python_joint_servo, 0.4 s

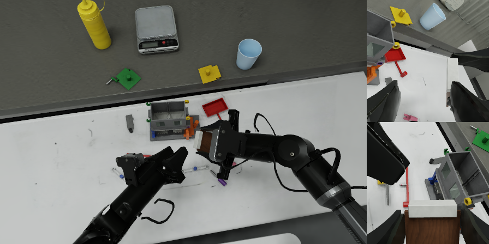R joints 17 84 -64 47 43 -85, 336 -76 226, 40 66 -64, 91 -34 22, 52. L joints -42 82 -44 16 -19 -61, 317 0 224, 67 -68 -30, -34 -64 69, 47. Camera 161 1 794, 38 -5 -92, -14 -99 0
right.servo_j([0.296, 1.458, -1.116, 0.828, 0.757, -1.487])
right.gripper.move(0.052)
left.servo_j([-0.738, 1.435, -0.769, 0.279, -0.328, -1.067])
left.gripper.move(0.047)

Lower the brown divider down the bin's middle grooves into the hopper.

right.servo_j([0.295, 1.458, -1.116, 0.829, 0.757, -1.490])
right.gripper.move(0.012)
left.servo_j([-0.759, 1.461, -0.819, 0.303, -0.392, -1.123])
